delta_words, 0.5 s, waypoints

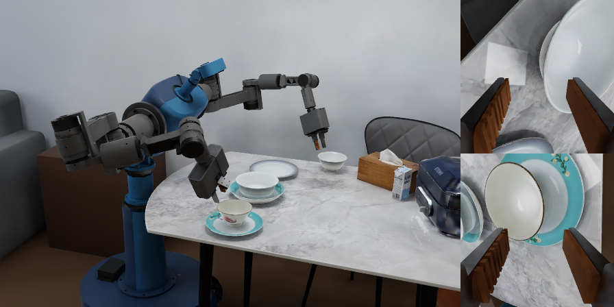R -33 646 1406, 25 87 43, -45 49 -75, 36. L 384 710 2038, 23 88 -41, 43 -47 -77, 36. Base. Head 0 67. Camera 796, 0 34 94, 100 0 0

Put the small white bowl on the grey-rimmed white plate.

R tipaway 0 close 1 L right 9 down 36 near 18 tipaway 0 close 1 B500500500
